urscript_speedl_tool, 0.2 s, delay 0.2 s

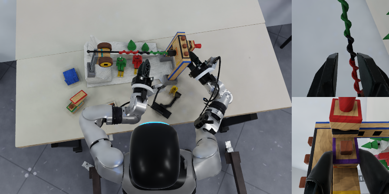R 157 871 453, -59 -14 79, -26 96 -2, 31. L -4 821 393, 15 1 99, -46 88 6, 24. Camera 1013, 0 95 31, 100 0 0

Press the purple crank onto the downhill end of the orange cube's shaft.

speedl(in_tool([-0.002, 0.001, 0.003, 0.00, 0.00, 0.00]), a=5) # right
rq_move(202) # right
speedl(in_tool([0.000, 0.000, 0.000, 0.00, 0.00, 0.00]), a=5) # left
rq_move(177) # left
